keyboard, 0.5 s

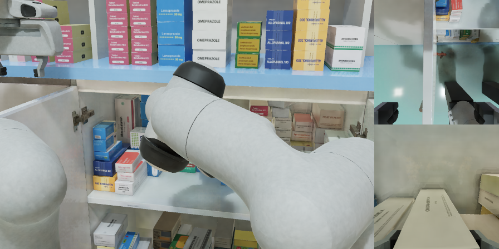R 97 356 1246, 20 24 95, 98 0 -20, 56. L -363 127 811, 0 100 -1, 98 0 -21, 78. Camera 563, 0 29 96, 100 0 0

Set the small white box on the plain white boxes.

R> f1 z10
